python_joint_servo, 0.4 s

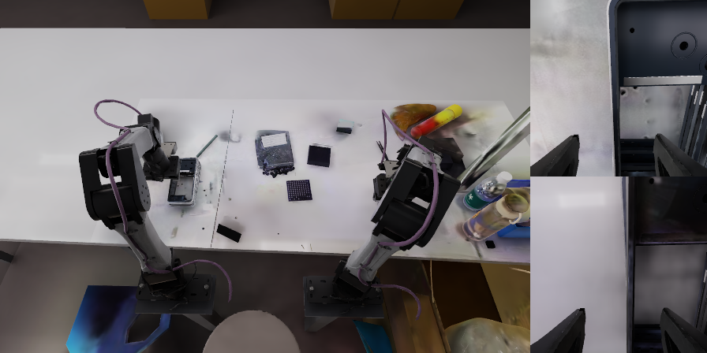R joints -32 97 61 -49 -5 -29, 266 -378 71, 11 3 -99, -4 -100 -3, 49. L joints 13 103 67 -49 2 11, 329 299 70, 10 -1 -99, 3 -100 1, 49. Camera -172 -29 879, 53 2 -84, 2 -100 -1
right.servo_j([-0.551, 1.700, 1.064, -0.861, -0.080, -0.513])
right.gripper.move(0.049)
left.servo_j([0.223, 1.790, 1.176, -0.857, 0.037, 0.192])
left.gripper.move(0.049)

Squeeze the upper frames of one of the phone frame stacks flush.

right.servo_j([-0.630, 1.704, 1.148, -1.004, -0.010, -0.410])
right.gripper.move(0.069)
left.servo_j([0.162, 1.716, 1.163, -0.995, 0.006, -0.060])
left.gripper.move(0.069)
